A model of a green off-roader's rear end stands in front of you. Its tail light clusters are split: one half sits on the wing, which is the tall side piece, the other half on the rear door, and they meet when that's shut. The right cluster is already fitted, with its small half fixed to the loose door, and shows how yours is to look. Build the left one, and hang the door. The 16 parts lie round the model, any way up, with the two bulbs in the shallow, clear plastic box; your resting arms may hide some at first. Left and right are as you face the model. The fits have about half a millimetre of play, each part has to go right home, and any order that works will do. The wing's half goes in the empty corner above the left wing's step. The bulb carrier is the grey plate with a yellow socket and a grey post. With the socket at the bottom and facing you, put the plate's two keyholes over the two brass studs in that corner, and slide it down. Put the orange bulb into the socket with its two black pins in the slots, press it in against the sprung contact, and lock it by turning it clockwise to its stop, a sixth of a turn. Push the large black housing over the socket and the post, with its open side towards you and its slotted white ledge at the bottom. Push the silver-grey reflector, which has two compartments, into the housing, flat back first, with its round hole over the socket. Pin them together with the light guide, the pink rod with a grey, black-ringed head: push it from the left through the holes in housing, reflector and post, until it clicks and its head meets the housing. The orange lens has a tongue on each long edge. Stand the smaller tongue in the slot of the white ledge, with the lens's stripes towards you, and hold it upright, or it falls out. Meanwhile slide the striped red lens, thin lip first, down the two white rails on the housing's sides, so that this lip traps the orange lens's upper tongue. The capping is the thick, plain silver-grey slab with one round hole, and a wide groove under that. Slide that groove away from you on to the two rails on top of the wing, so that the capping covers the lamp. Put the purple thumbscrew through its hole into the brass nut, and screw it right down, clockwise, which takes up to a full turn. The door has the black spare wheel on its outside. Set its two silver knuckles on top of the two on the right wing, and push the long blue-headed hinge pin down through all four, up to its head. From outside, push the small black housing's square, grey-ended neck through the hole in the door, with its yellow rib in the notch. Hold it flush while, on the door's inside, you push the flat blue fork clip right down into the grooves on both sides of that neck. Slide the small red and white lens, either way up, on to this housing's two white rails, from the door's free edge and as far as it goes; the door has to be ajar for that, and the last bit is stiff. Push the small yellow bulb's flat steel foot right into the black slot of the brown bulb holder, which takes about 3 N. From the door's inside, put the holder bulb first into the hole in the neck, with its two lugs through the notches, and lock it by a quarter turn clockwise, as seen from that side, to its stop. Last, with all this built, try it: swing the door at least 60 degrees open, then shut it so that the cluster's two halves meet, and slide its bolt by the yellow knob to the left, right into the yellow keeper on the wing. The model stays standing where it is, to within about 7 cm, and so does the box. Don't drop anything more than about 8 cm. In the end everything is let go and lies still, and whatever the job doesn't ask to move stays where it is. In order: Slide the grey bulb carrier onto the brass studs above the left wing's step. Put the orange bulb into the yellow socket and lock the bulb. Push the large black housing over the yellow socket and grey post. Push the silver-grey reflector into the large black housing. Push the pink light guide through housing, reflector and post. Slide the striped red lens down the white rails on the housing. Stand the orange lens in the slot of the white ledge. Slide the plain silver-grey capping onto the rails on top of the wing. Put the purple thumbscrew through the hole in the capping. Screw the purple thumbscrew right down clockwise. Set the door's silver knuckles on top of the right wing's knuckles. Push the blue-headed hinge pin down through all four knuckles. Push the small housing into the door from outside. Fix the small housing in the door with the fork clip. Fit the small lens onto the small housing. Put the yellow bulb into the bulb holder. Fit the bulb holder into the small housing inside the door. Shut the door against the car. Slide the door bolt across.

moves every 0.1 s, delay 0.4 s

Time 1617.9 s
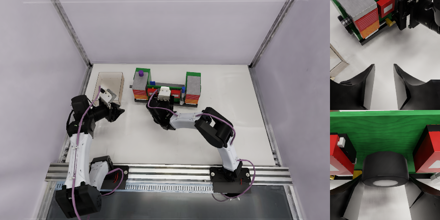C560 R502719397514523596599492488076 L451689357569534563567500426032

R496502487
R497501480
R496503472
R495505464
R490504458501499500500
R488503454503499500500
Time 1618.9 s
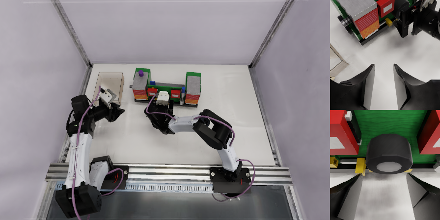C560 R497722387510522597599492491075 L451689357569534563567500426032

R487514501512501495460
R488508503512501497485
R490500506511501499490
R492495509509501500500
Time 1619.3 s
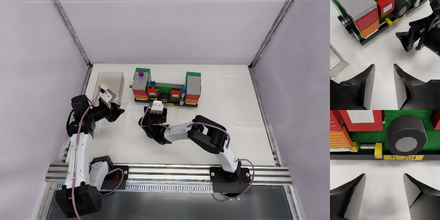C560 R489722381508513599600495493051 L451689357569534563567500426032

R494493509507500500500
R495493507505499500500
R497495508503499499500
R498498509
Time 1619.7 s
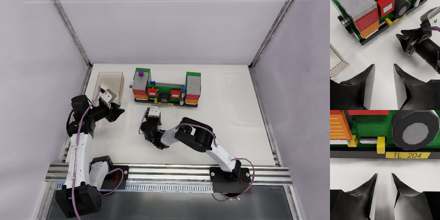C560 R488728383511503599599491490023 L451689357569534563567500426032

R498500510
R497502510500498497500
R496504507499497496500
R494505504499497496500
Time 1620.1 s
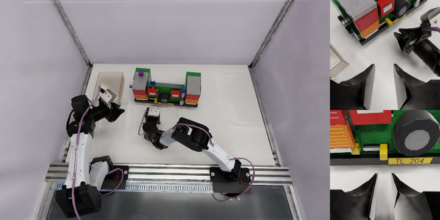C560 R487726385512497599599494488023 L451689357569534563567500426032

R493505501499496496500
R492505500499496496500
R493505500499496496500
R493504500499496496500
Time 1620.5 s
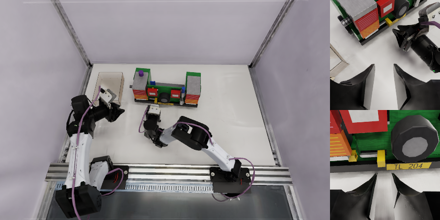C560 R488725388514496599599495486023 L451689357569534563567500426032

R494504500499496497500
R494503500499496498500
R495502499499497498500
R497502499499498498500
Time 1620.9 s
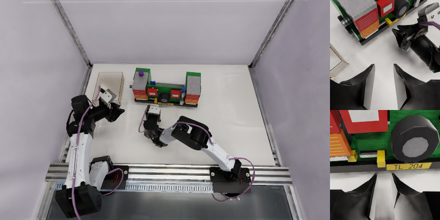C560 R488725388514496599599494486023 L451689357569534563567500426032

R498502499
hold
hold
hold
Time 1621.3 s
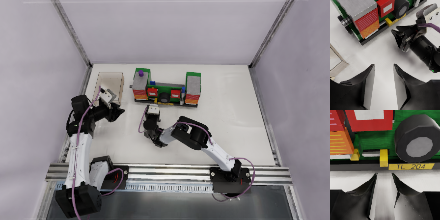C560 R487726388512496599599493488023 L451689357569534563567500426032

hold
hold
hold
R501499507500501501505
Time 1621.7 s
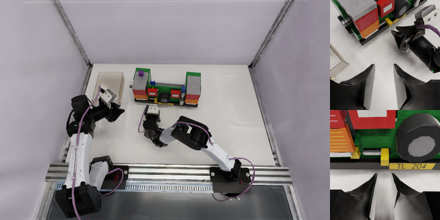C560 R487726388511497599599492489023 L451689357569534563567500426032

R502499512500501501505
R502500512
R504502514
R505504515
R503504514
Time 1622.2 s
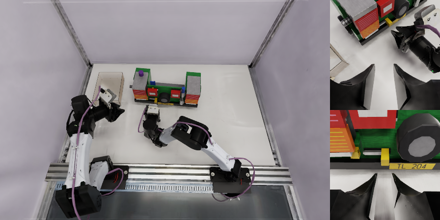C560 R486726388511497599599492489027 L451689357569534563567500426032

R502503512
R502502511
R503502510
R503502511
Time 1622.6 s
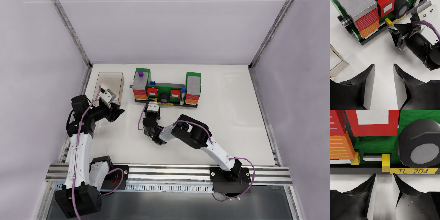C560 R486726392511497599599492488028 L451689357569534563567500426032

R504502511
R503503509
R503502506
R502502504
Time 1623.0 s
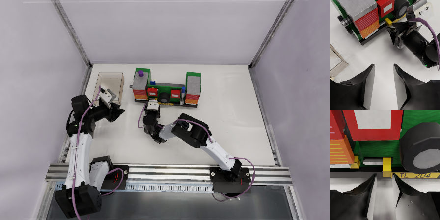C560 R486726394511497599599491489028 L451689357569534563567500426032

R502502504
R502502504
R502502504
R502502503
